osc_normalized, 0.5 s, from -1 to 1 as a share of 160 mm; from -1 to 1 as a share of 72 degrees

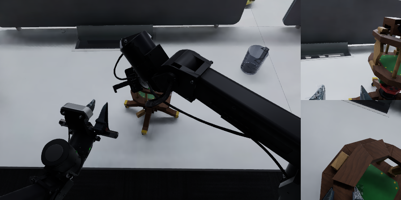R 380 39 252, 64 27 -72, 40 -92 1, 21. L 323 162 191, 96 -28 1, -28 -96 7, 36. Camera 4 4 707, 54 2 -84, -1 -100 -3

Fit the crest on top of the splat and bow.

[-0.010, 0.016, -0.007, 0.000, 0.000, 0.000, 1.00, 0.000, 0.000, 0.000, 0.000, 0.000, 0.000, 0.16]
